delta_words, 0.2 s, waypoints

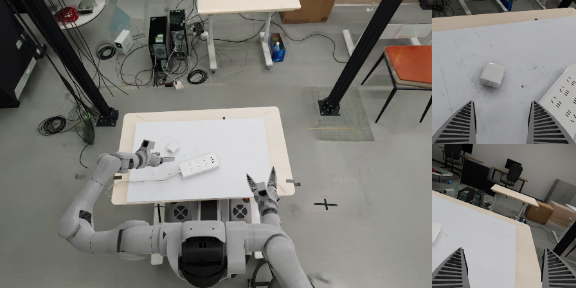R 205 1188 508, -2 39 92, 94 -32 15, 119. L -289 1303 653, 38 79 47, 90 -20 -39, 89. Camera 1375, -1 87 49, 100 1 0

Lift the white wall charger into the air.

L left 6 up 11 away 36 tipaway 2 cw 9 tipleft 9 open 1
